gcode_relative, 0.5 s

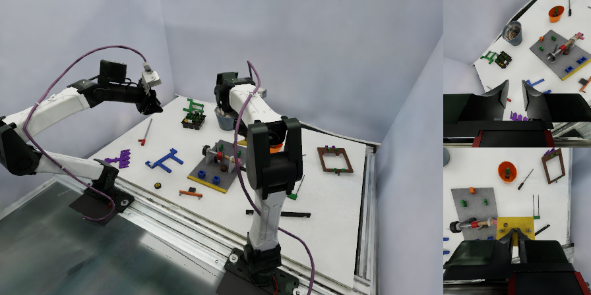R 325 -134 218, 65 -23 -73, -11 -97 21, 7. L 284 240 266, 83 -39 -41, -54 -76 -36, 32. Camera -290 -340 692, 68 37 -63, 47 -88 -1

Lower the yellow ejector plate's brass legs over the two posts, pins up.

T1 G91 G1 X-5.0 Y57.8 Z9.5 A4.1 B-6.2 C3.9 S0.0
T2 G91 G1 X0.0 Y0.0 Z0.0 A0.0 B0.0 C0.0 S33.0
